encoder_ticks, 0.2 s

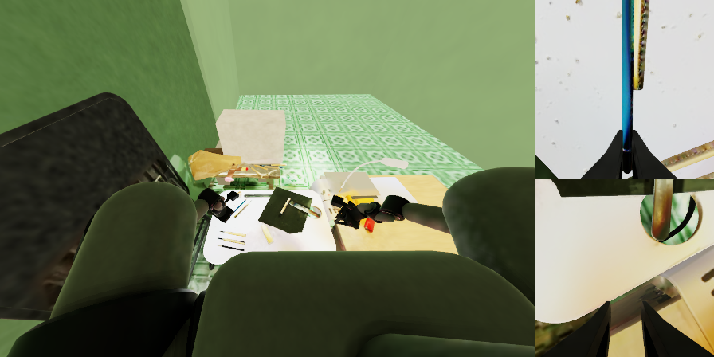R joints -16 74 -47 -109 20 20 -29, 400 -264 102, 20 38 -90, 88 -47 0, 23. L joints -2 45 -23 -104 10 61 -25, 446 257 48, 19 -13 -97, -57 -82 0, 6. Torso joints 252. Base. Camera 64 58 726, 69 0 -72, 0 -100 0
1871,2889,1516,811,2279,2277,1716,23,2021,2554,1791,864,2167,2740,1759,6,252,0,0,2048

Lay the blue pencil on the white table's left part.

1871,2889,1516,811,2279,2277,1716,24,2019,2555,1791,897,2155,2708,1744,0,252,0,0,2048
